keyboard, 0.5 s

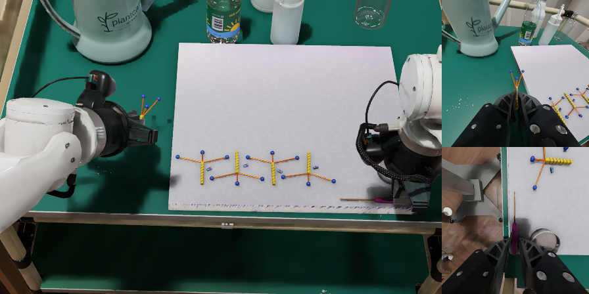R 269 837 480, 0 100 -1, 2 1 100, 18. L -124 794 580, 34 70 62, 93 -18 -31, 4. Camera 870, 1 83 56, 100 -1 0

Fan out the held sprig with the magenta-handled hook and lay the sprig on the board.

R> f1 s1 x1 L> d2 r6 q1 l1 x4
